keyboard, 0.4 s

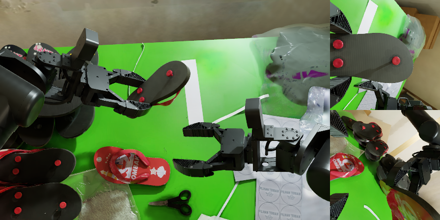R 28 708 136, -94 32 9, 25 52 82, 96. L -47 701 262, 86 50 -1, 20 -37 -91, 75. Camera 848, 0 95 31, 100 0 0

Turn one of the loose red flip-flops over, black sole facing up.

R> a9 f25 s15 i10 q5 l6 x1 L> a4 f21 w3 i10 e9 j9 x20
